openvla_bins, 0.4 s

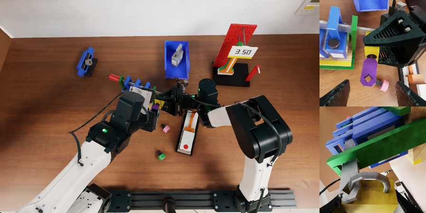R -1 -20 742, -99 -2 12, 8 70 71, 44. L -31 16 676, 40 -25 88, 91 24 -34, 53. Camera 790, -1 -37 -93

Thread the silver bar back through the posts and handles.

128 128 128 128 128 128 84 135 123 150 127 130 131 132
